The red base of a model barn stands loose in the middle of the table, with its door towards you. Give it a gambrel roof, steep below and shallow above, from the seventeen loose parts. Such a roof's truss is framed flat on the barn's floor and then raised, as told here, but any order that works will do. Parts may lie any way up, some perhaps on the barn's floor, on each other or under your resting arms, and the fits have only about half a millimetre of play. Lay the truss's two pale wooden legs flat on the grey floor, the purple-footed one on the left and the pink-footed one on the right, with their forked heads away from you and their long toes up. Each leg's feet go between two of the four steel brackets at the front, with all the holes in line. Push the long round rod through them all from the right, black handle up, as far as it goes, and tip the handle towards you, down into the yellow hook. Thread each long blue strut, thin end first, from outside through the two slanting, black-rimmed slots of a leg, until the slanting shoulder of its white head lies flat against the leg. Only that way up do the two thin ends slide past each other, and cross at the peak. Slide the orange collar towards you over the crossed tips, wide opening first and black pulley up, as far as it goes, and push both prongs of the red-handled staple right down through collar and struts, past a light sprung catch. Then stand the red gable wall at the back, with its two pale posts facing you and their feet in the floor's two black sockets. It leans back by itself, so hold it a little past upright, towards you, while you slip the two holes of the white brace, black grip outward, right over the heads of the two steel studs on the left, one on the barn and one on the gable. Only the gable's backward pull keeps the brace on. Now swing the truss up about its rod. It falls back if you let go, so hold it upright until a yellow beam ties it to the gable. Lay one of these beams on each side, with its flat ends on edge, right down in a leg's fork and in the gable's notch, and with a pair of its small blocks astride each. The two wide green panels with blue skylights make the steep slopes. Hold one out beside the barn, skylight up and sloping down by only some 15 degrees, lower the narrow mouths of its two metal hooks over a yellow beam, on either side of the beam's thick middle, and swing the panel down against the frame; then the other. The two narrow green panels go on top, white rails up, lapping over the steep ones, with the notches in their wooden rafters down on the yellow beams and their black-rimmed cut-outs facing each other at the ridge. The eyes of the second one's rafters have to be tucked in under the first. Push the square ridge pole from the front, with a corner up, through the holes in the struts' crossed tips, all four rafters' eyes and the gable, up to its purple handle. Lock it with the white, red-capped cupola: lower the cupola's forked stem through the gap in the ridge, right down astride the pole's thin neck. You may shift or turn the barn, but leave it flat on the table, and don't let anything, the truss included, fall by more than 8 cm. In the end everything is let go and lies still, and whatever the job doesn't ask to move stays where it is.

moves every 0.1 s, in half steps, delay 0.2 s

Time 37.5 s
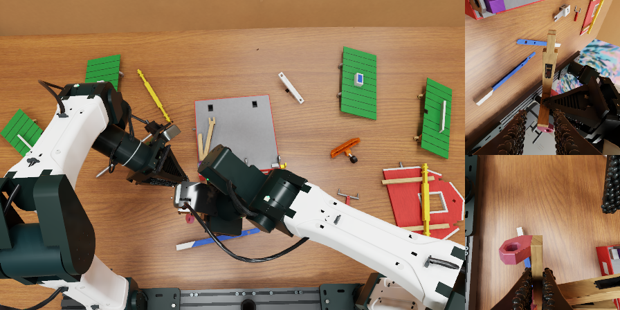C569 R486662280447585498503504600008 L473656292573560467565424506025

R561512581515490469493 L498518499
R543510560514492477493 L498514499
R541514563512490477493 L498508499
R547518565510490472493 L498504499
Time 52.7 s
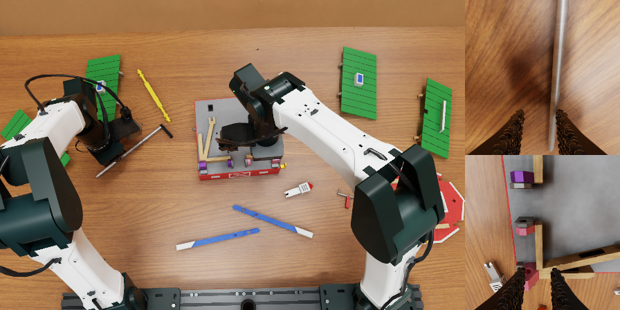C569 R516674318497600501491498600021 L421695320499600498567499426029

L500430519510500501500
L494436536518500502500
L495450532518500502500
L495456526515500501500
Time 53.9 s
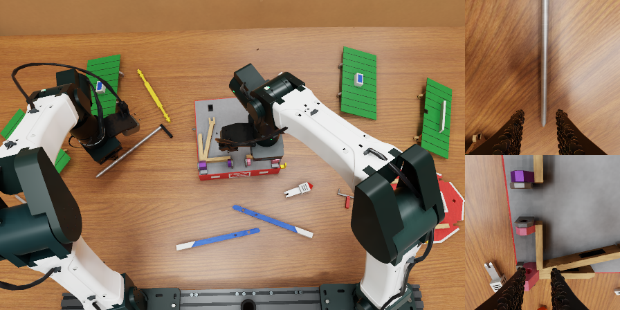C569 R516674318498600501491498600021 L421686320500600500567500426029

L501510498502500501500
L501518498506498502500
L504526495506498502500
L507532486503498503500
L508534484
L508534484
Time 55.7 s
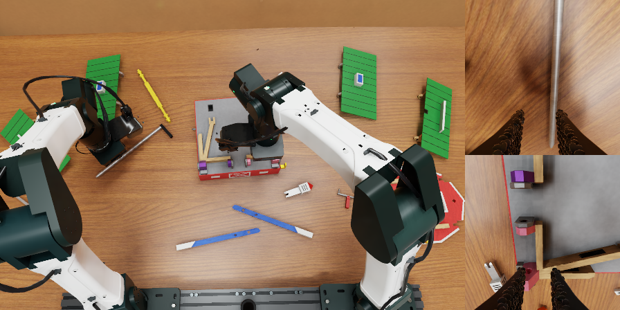C569 R516674318498600501491499600021 L421692323497599510566509426029

L502520488494498500500
L500510494
L499504497
hold
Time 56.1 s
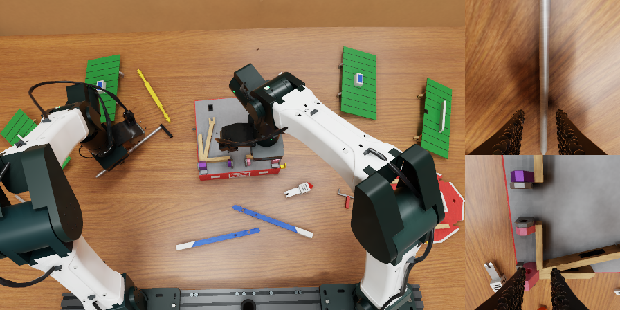C569 R516674318498600501491499600021 L422695321498600506566506426029

hold
L498500499499500502471
L498500499499500502471
L498500499500500500491
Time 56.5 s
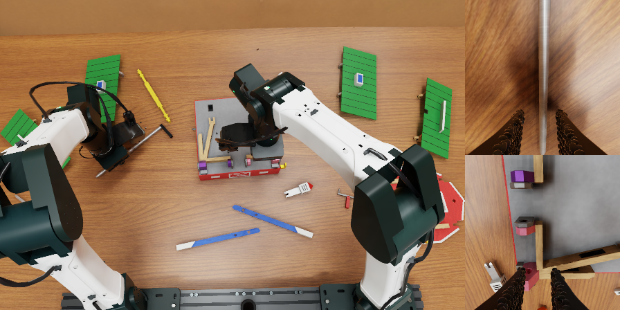C569 R516674318498600501491499600021 L422695321498600506567506426009

L498500499500500500494
L498500499500500500494
L498500499500500500494
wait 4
R488484509500508506509 L501478503500498500494
R477470517502516511509 L502456505503496499494
R461440537508526520500 L529430508505486491494
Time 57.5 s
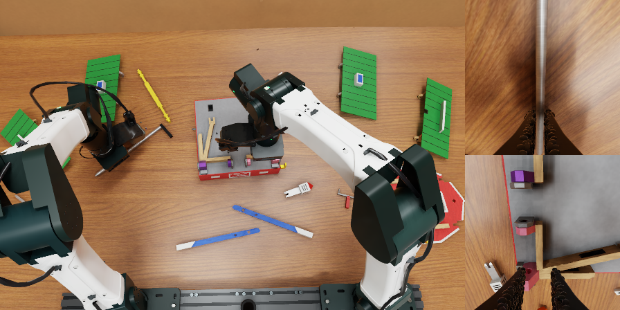C569 R516674318498600501492499600028 L422695320498600505567505426007

R448414552511534529500 L553404517509480486494
R442396552511538536500 L584384525514474479494
R441392547510540537500 L607376533520468473494
R444390540508538539500 L617378522517464470494
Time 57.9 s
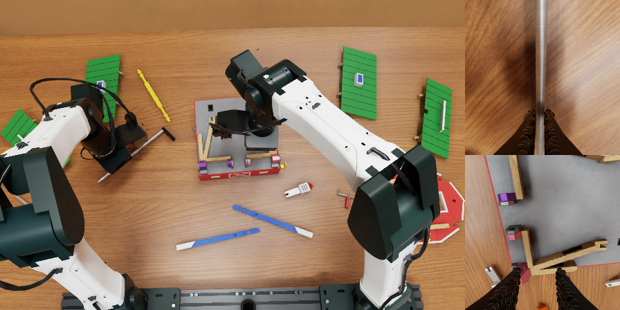C569 R510664324490599507504493600030 L429689316502600498572497430007

R446388534505538540500 L620384508512464466494
R452390528505534540500 L618384497506464466494
R456392523504532537500 L616382490504464465494
R469414515502524530500 L604390488504466470494
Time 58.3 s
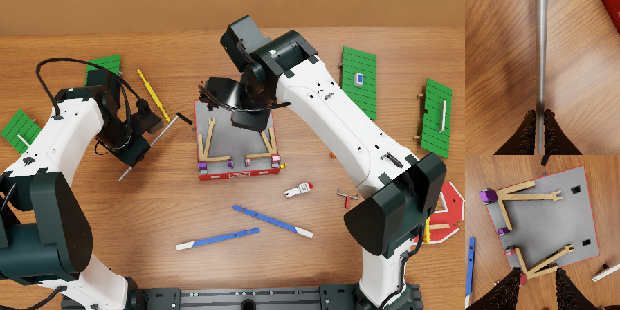C569 R503648329475596515523490597030 L446676314514599498580487442007

R479434512502516524500 L592398486504470472494
R487452506502510518500 L583404482503472473494
R490466505502506513500 L572410481502476477494
R492474506500504511500 L564414482503480480494
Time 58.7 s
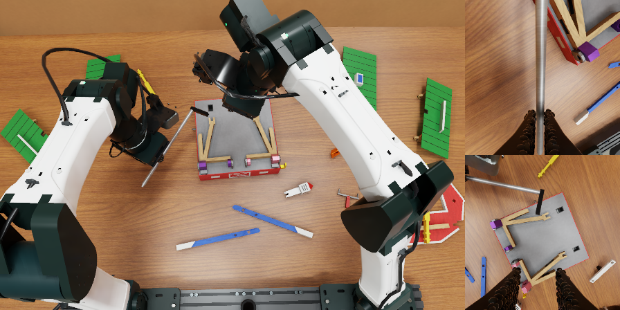C569 R499637331467592520533491594030 L459666309524597495586476455007

R494478504501504509500 L554422485505484480494
R494480504501502509500 L546430489506488483494
R496482505501502509500 L541436493506490483494
R496482505501502509500 L535440496507494486494
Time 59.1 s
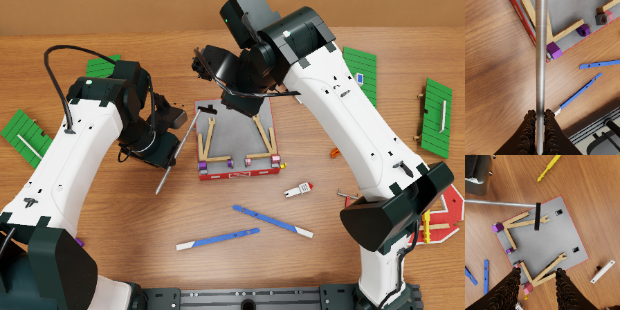C569 R499636331467592520534492594030 L466659304529595492588470463007

R497484503502502507500 L529442495508496488494
R499486504 L527444495510498489494
R501490504 L525444496512500489494
R502492505 L525444496512500489494
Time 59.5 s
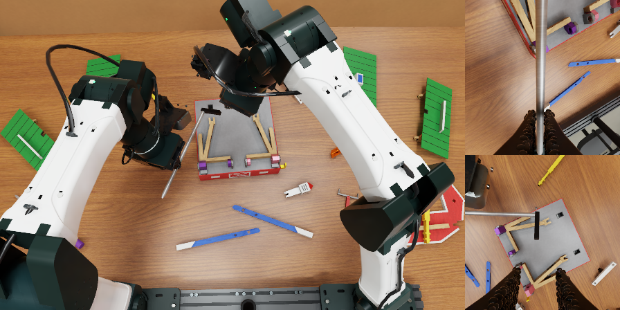C569 R498635331464591520534493594030 L469657302531595490588468466007

R503496503 L525446496510500489494
R503498503 L522448497510500489494
L519452500512500489494
L518454504514500490494
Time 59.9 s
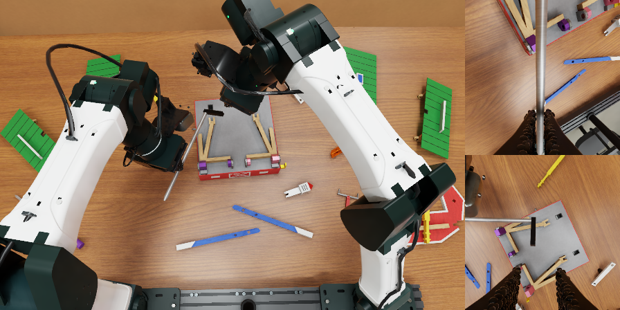C569 R498635331464591520535493593030 L471655300532594489588467467007

L515456505514500490494
L515458505512500489494
L515458505512500489494
L515458505512500489494
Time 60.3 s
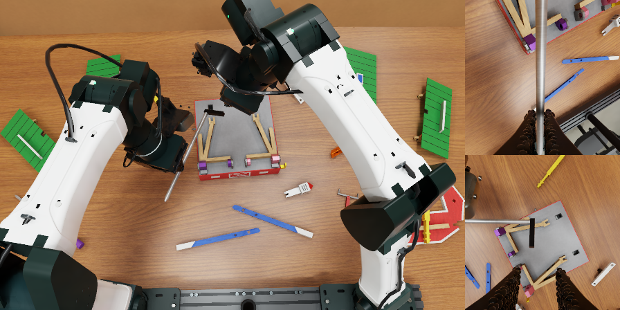C569 R498634331463591521535493593030 L471655300532594490588466467007

L511464504511500493494
L508478501506500496494
L504492499
hold
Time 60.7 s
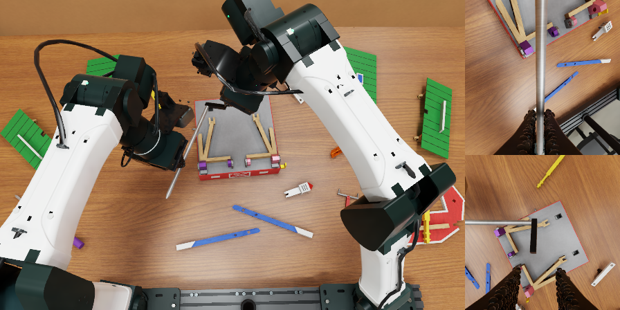C569 R498634331463591521535493593030 L473650301535593495587465465007

hold
hold
R496494499508496496500
R494492498514494490500
R489488494519492488500
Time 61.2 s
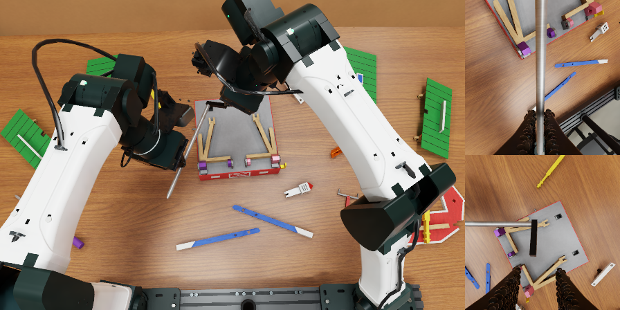C569 R498634332463590521535492593030 L473649301536593495587465465007

R489486490522490485500
R483480483524486485500
R485474482526486486500
R487470483529486485500
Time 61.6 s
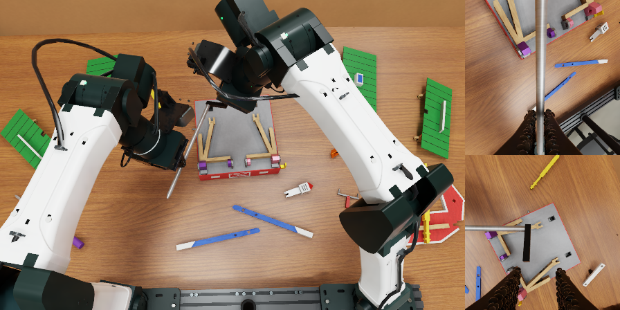C569 R496634333466590528533483593030 L473649301536593495587465465007

R489474483527486484500
R489476483527486484500
R488476485527488484500
R489476483527488484500
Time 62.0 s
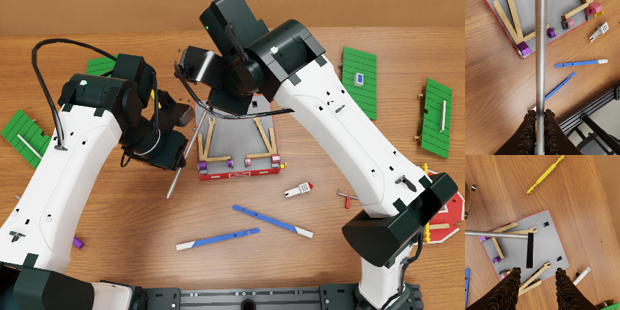C569 R493631332468587537526471592030 L473649301536593495587465465007

R489474483527488484500
R491474484527488484500
R490474486527488484500
R490476486527488484500
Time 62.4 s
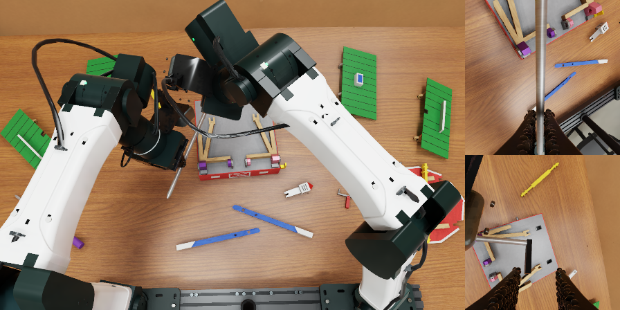C569 R490629331470584546520459589030 L473649301536593495587465465007

R489476483527488484500
R489474483527488482500
R489472483527488482500
R491474484527488484500
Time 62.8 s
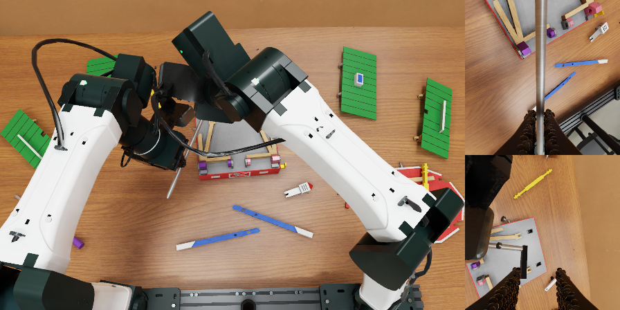C569 R487627331472579554513448584030 L473649301536593495587465465007

R491474484527488484500
R495480483520492486500
R498486482510494489500
R498494482505494491500
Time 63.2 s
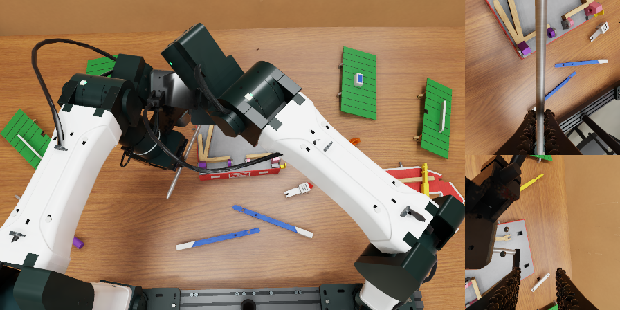C569 R485624331473574562507437578030 L473649301536593495587465465007

R497494484505494493500
R497494484505494493500
R495496483505494493500
R497496484502496494500
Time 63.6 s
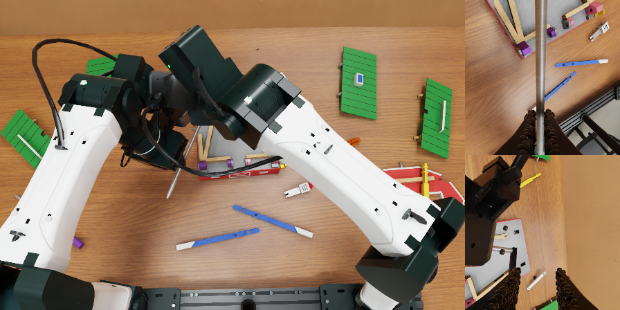C569 R485624331474573563506436577030 L473649301536593495587465465007

R498498489
R498502493
hold
hold
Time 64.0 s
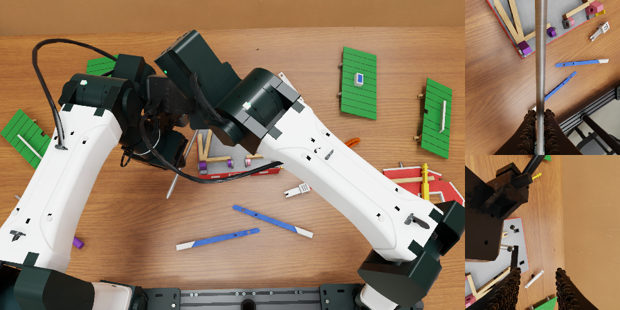C569 R485623329475573564503435576030 L473649301535593495587465465007

hold
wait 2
R498502499499498502470
R498502499499498502470
R498502499499498502491
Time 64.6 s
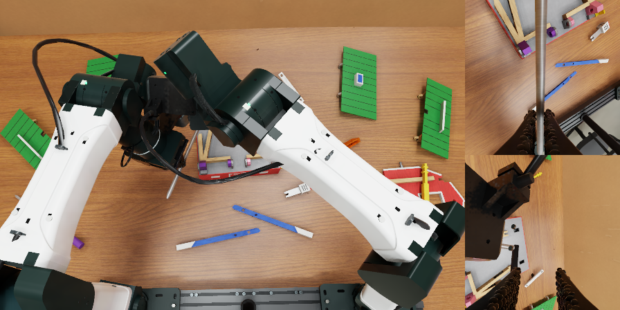C569 R485623329475573563503435576009 L473650301535593495587465465007

hold
hold
hold
hold
